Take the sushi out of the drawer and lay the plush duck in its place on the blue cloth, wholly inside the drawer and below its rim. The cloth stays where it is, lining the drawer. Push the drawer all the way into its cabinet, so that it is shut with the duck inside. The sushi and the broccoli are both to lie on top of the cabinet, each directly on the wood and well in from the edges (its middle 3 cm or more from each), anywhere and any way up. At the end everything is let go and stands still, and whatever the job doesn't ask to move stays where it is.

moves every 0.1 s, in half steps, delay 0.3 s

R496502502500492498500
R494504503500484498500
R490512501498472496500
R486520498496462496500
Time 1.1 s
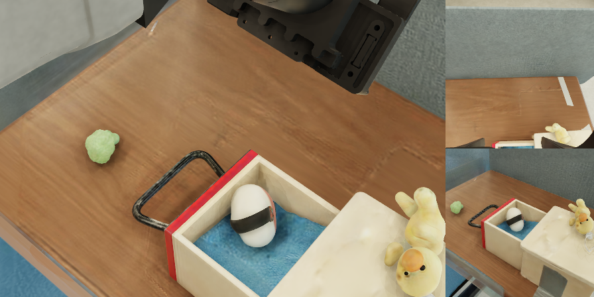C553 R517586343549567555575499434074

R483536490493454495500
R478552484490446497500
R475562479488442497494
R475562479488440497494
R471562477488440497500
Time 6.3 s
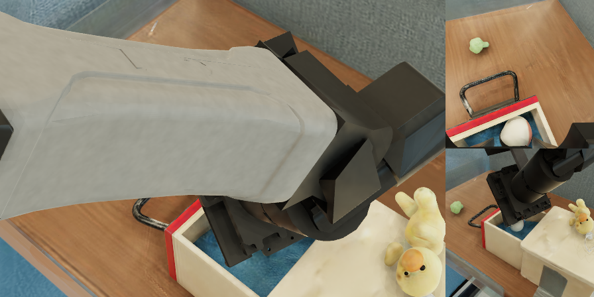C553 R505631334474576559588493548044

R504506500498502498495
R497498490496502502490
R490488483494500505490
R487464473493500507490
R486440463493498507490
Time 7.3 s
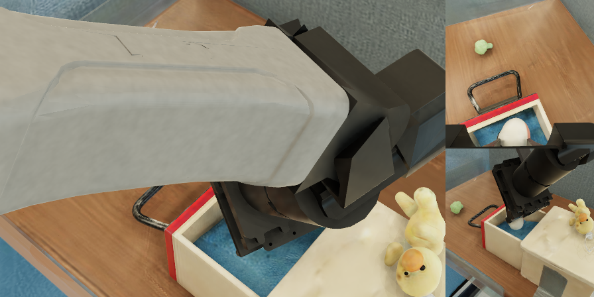C553 R506623332473577557588496547017

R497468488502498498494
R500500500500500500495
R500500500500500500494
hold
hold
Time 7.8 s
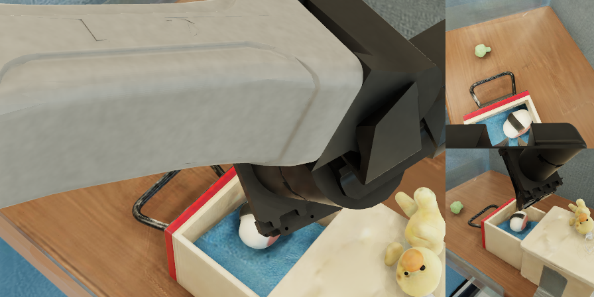C553 R507618331475577558588494546000

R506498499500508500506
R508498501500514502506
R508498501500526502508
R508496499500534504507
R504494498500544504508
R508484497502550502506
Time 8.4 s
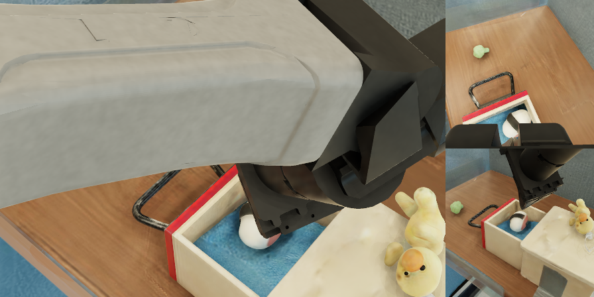C553 R508618332476577559591496542003

R508480497504554500510
R508480497502554500506
R506484497502556502510
R504486498502556502507
R504486496502556502511
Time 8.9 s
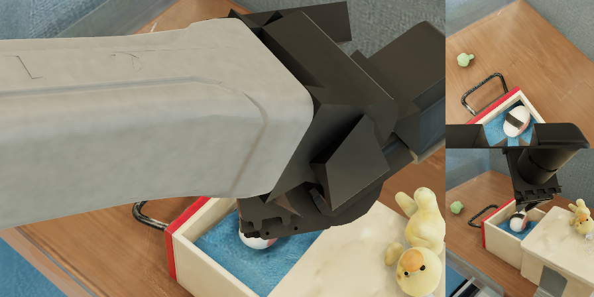C553 R507619330490577563599500515018

R504486496502556502506
R504486496502556502510
R503488494502556504506
R501488492502554504510
R501488492502552502506
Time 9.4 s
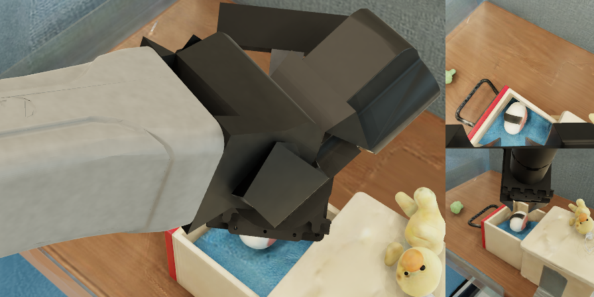C553 R506618329508578562599503484033

R499488494502544502508
R499490494504538500500
R500492496504526498505
R498492496504516498500
R498492498502508498500
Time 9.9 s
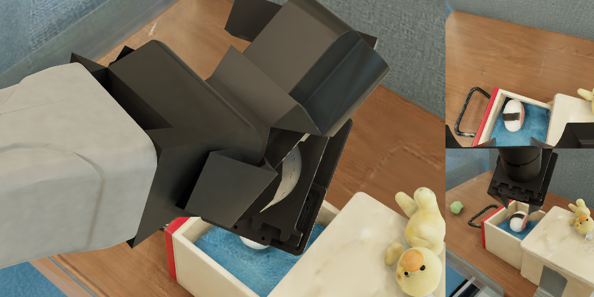C553 R505617329522578558591506458047

R500492500504506496500
R500490500504504496500
R500490500
R500490500
R500492500
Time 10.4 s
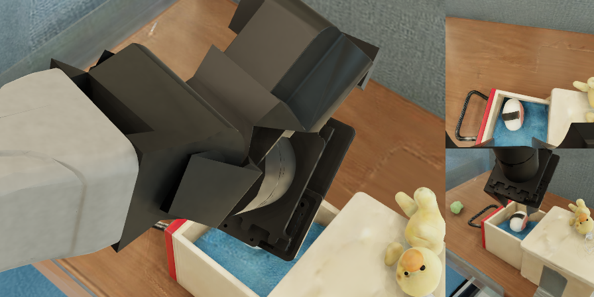C553 R504617328525579557588506453049

hold
hold
hold
hold
hold
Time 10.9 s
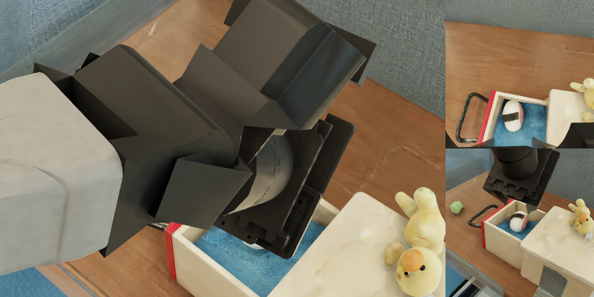C553 R504616328527577558587505452049

hold
R507498511502500498500
R517494522504502496500
R524512538505502493496
R531530547507502493500
R527558541504502498495
R518576532
R510570521498502502500
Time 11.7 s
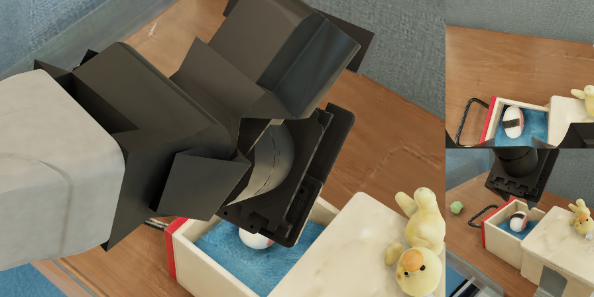C553 R506617333529575560588504452042

R508558517498502502500
R509538513
R507530511498500500500
R503524506
R500520504
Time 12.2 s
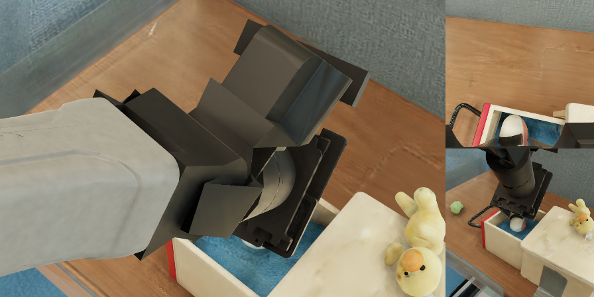C553 R507630336528576558588505452043

R500518500496500504500
R500518498496500504500
R500516498496500504500
R498512498496500504500
R498512498496500504500
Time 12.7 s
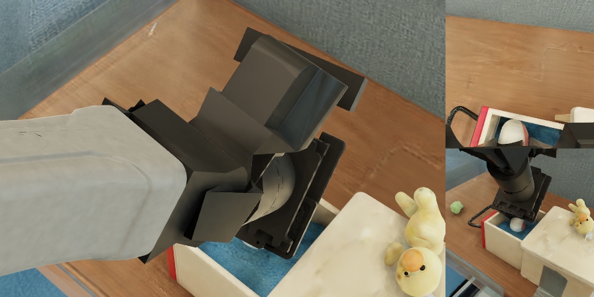C553 R507631337528576559588504452043

R500512498496500504500
R500510498
R500508498
R497510494496500504495
R493510493494500505495
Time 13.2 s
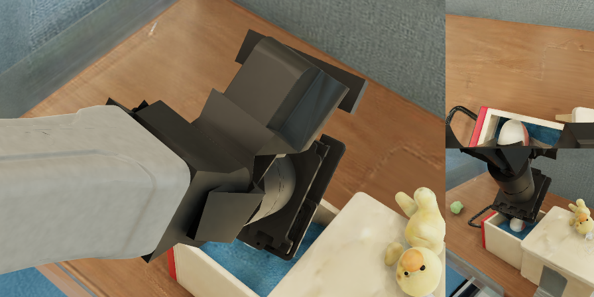C553 R507632337528576558588505452043

R486504483493500509490
R481494476491498509490
R474470465489498511490
R469444457489498511490
R475418458493498507495
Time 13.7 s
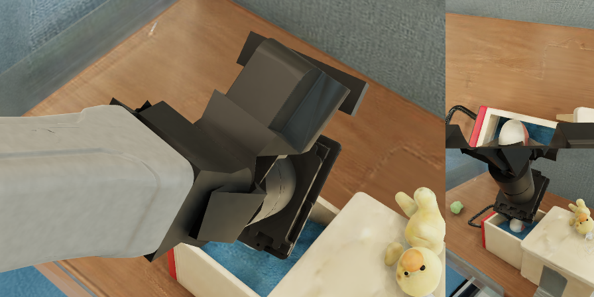C553 R506633336527577558588505452030

R484404464496498502490
R493414477500496498495
R498428486504496496495
R495454489502496498495
R491472489500494500505
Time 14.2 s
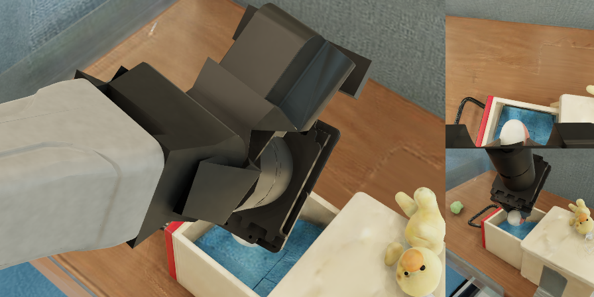C553 R505620332528578556586505450029

R491478491500494502500
R493476493500494500500
R495474494502494500500
R496474496502494498500
R498476498504494498500
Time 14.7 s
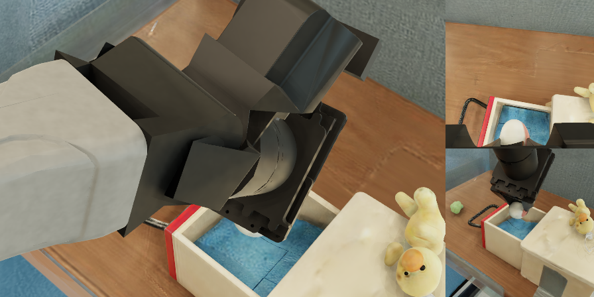C553 R505618331528578556586505449029

R496486498
R496496498
hold
hold
hold
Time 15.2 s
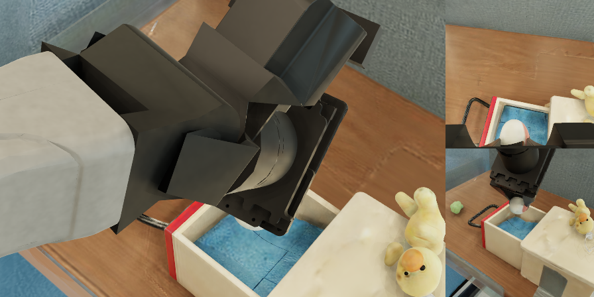C553 R505615331527577558588505452029

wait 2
R500502484494490501500
R500502468488476501500
R516498446482470502500
R527496435480466502500
R525502437480466504500
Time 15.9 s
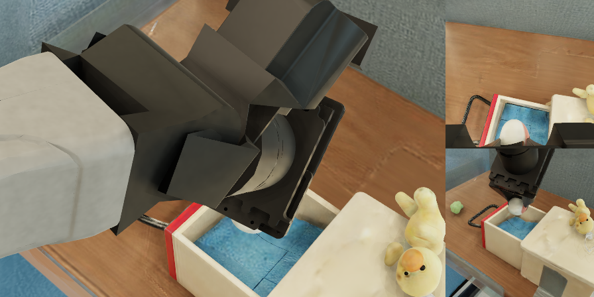C553 R505614329525578557589505455029

R527506439482470504500
R526508447484474504500
R529508453486480504500
R526508463488482503500
R521514474492488503500
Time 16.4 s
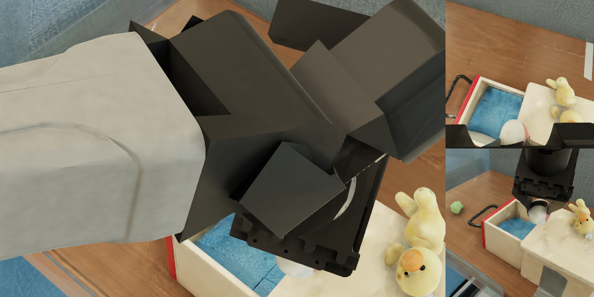C553 R514611316519583553594499466029

R518518480494494503500
R516520484496498502500
R515520488
R513518492
R510520499498500504500
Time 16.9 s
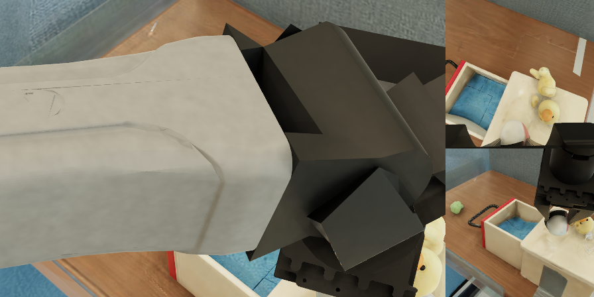C553 R519611311518585550596497471029

R508524501498502504500
R506524503
R504524502
R502526502498504504500
R502524502
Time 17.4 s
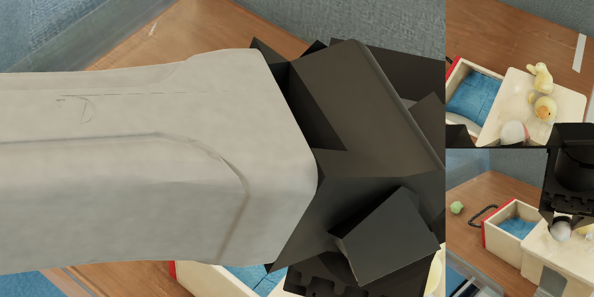C553 R520613309517585549596498471029

R502524502
R502526500
R502526502
R502526502498504504523
R502522502498504504523
R504514500500504502515
R506506499
R504500500
hold
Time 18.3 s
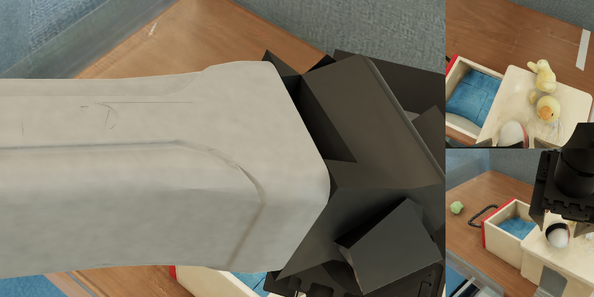C553 R520616309515586549595500470052

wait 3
R489490495496498504500
R479480492495498509500
R485452494495500509500
R493424495495500509500
R527414505496500502500
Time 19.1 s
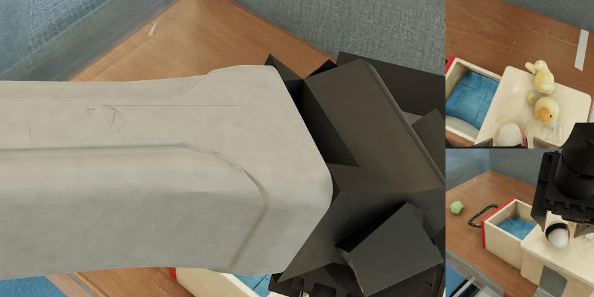C553 R520616310516586549595500469052

R546422515496502500500
R542458515494502503500
R529484511492502505500
R515496506493500507500
R513496507494500505500
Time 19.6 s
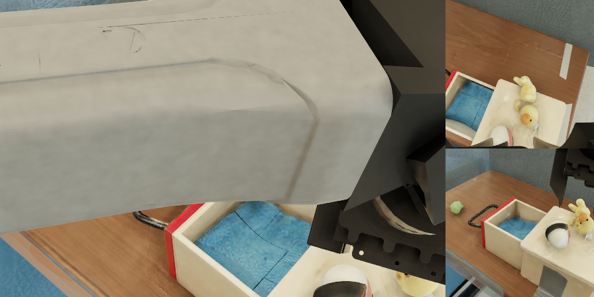C553 R529602312519585549595497468052

R513490507
R511488507
R509492507
R509496505496498502500
R507500505
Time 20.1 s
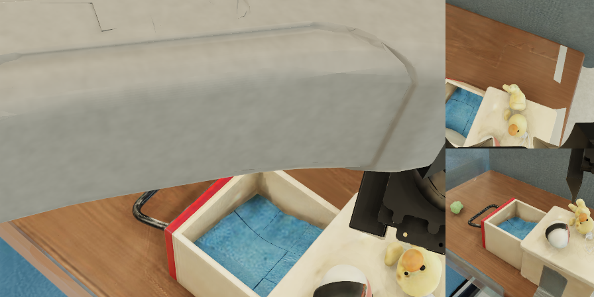C553 R533604314517586548595499468052

R509500507
R507494505
R507490505
R506488503
R506486503
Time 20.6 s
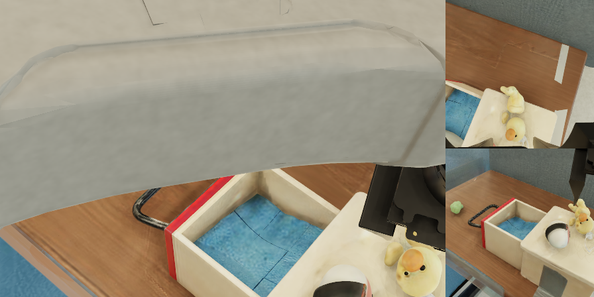C553 R534606315515587547595501468052

R506486503
R506486503
R504490504
R500494500
R496500498
R496502496
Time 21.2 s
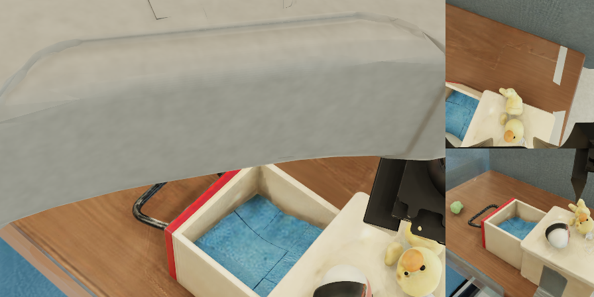C553 R535604315516587547595499469052

R494502497
R494502499
R494500499
R496500498
hold
hold
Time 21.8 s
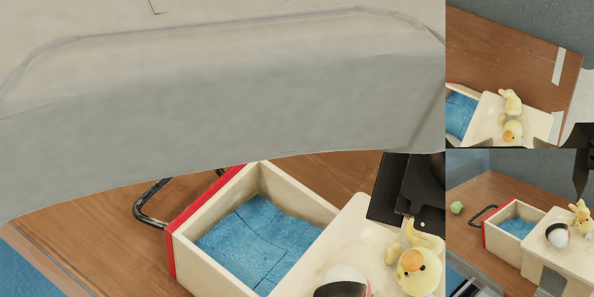C553 R535604315516587546595499469052

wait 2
R512506515502500496500
R523512530503500494500
R529534545503498492500
R538550556505496489500
R533560545505498491500
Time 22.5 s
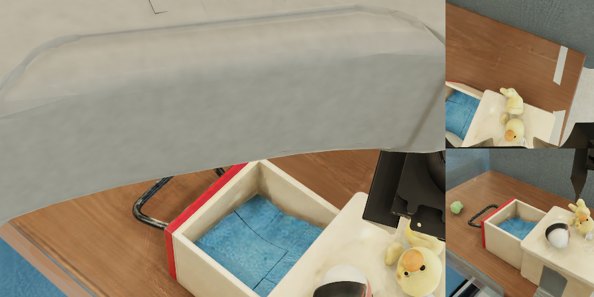C553 R534605316515588546595500470052

R521568530504500496500
R511560513
R507546507502502498500
R507530505
R507522505502502498500
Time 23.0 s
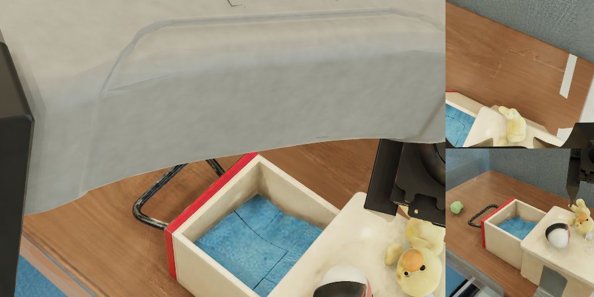C553 R536614323513588546596500473052

R507520505502502498495
R504518504502502498495
R504518504502502498494
R504518504
R504516504502502498495
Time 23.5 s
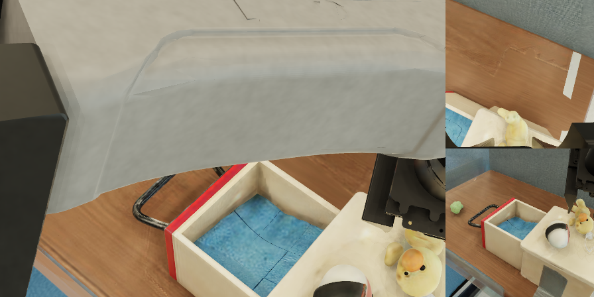C553 R537616323513588547596500473045

R504512502
R502506502500500500490
R500504500500500500495
R494494497498500504490
R489484493496500504495
